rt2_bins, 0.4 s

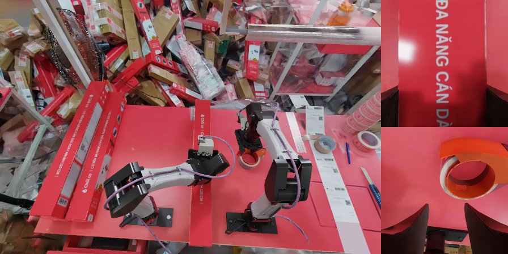R 279 -199 113, 11 4 -99, 21 -98 -2, 47. L 235 3 81, 77 2 -63, 1 -100 -3, 75. Camera -127 41 913, 55 2 -83, 6 -100 1

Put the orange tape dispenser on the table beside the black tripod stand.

0 129 128 128 129 128 128 119 128 127 114 127 130 126 64
